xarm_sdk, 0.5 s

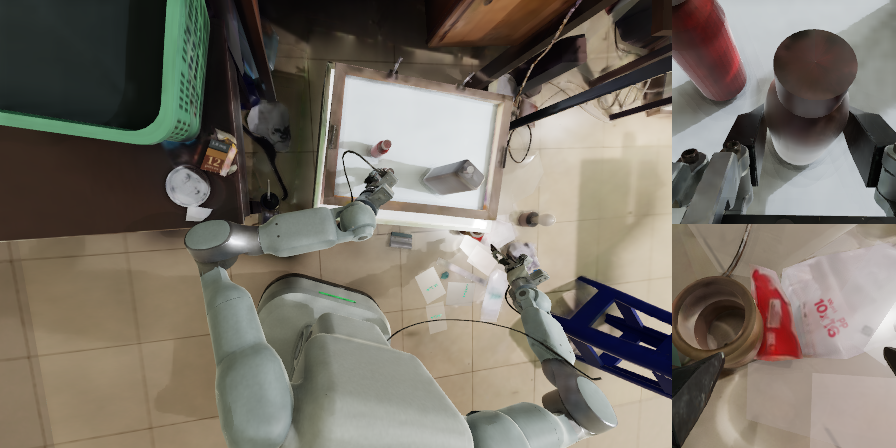R 451 -695 156, 57 -9 -82, -17 -99 0, 100. L 546 9 312, 66 -30 -69, -42 -91 0, 44. Camera 344 249 1089, -3 -17 -99, 32 -94 15
right.set_servo_cartesian([450.8, -695.4, 156.0, -179.7, -35.3, -10.0])
right.set_gripper_position(839)
left.set_servo_cartesian([546.4, 9.3, 311.5, -180.0, -46.5, -24.9])
left.set_gripper_position(368)

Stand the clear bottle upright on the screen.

right.set_servo_cartesian([450.8, -695.4, 156.0, -179.7, -35.2, -9.9])
right.set_gripper_position(850)
left.set_servo_cartesian([545.9, 12.3, 309.1, -180.0, -46.1, -24.8])
left.set_gripper_position(590)
